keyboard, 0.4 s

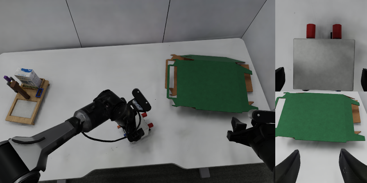R 299 582 198, 1 65 76, 100 0 -2, 49. L -25 728 246, 21 97 11, 49 -1 -87, 99. Camera 845, 0 89 45, 100 0 0

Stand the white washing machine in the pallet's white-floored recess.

L> d3 f15 w2
